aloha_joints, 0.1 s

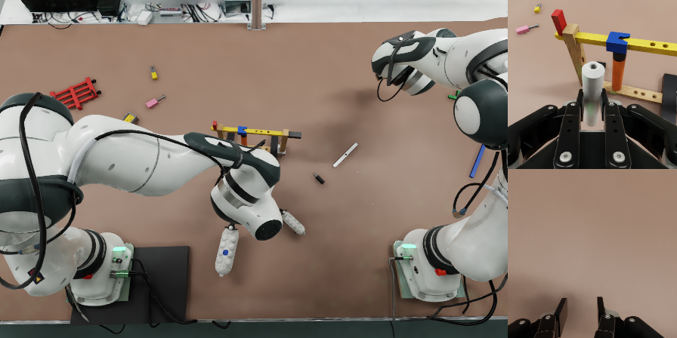R joints 32 27 -23 -124 48 169 -53, 640 -473 93, 38 5 -92, 34 -94 9, 37. L joints -52 21 -28 -127 71 109 -137, 287 82 143, 76 25 -60, 22 -97 -12, 22. Camera -85 30 1055, 34 0 -94, -1 -100 0
[-0.908, 0.368, -0.486, -2.221, 1.233, 1.902, -2.390, 0.25, 0.552, 0.468, -0.398, -2.172, 0.839, 2.950, -0.933, 0.42]

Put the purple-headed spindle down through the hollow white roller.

[-1.003, 0.610, -0.426, -1.987, 1.348, 1.778, -2.522, 0.00, 0.204, 0.469, -0.174, -2.144, 1.185, 3.025, -1.304, 0.42]
